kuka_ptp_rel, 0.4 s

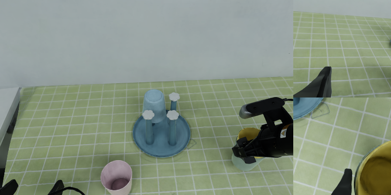R joints 17 75 -36 3 28 -3, 274 -213 113, 42 13 -90, 29 -96 -1, 74. L joints -4 0 1 -14 20 5, 176 266 156, 94 -16 -31, -12 -98 14, 100. Camera 10 31 573, 69 1 -72, -2 -100 -4

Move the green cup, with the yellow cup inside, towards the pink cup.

R: PTP_REL {A1 11.50, A2 -0.54, A3 0.56, A4 -1.12, A5 -0.40, A6 1.11}
R: GRIP(69.6)
